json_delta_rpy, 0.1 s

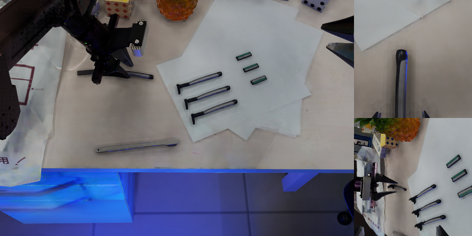R 411 -306 194, 48 73 -48, -3 -53 -85, 54. L 454 70 22, -9 -54 -84, -99 17 0, 28. Camera -1 -1 697, 44 -5 -89, -1 -100 5

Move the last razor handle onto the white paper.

{"right": {"grip": 0.63}, "left": {"position": {"x": -0.1, "y": 0.3, "z": -1.0}, "grip": 0.33}}
